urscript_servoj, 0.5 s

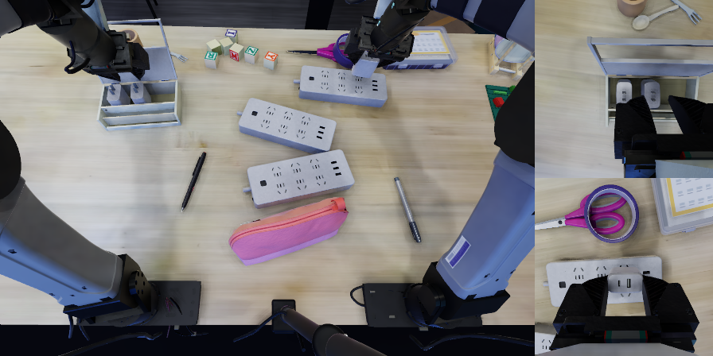R joints 8 121 101 -45 8 16, 513 -198 87, 44 -7 -89, -16 -99 0, 48. L joints 11 105 81 -41 2 3, 440 330 100, 43 6 -90, 13 -99 -1, 41. Camera 16 41 522, 40 -2 -91, 1 -100 3
servoj([0.1366, 2.1111, 1.7585, -0.7798, 0.1371, 0.2771]) # right
rq_move(128) # right
servoj([0.1924, 1.8264, 1.4219, -0.7164, 0.0320, 0.0598]) # left
rq_move(147) # left

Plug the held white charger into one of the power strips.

servoj([0.1404, 2.1086, 1.7563, -0.7909, 0.1332, 0.2197]) # right
rq_move(177) # right
rq_move(148) # left
